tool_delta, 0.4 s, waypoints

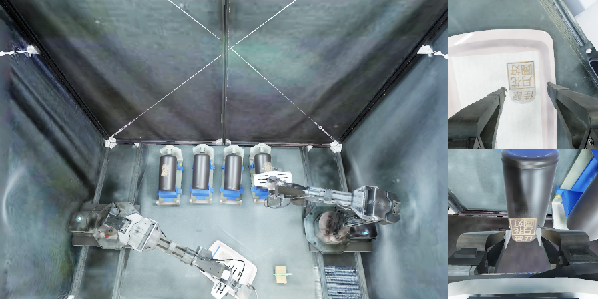R 203 1091 448, -2 77 63, -100 1 -5, 35. L 40 1228 5, 25 95 -18, -58 0 -81, 47. Camera 1260, 1 89 45, 100 -1 0

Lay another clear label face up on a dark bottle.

R500500500500500500496 L508499497500503499501
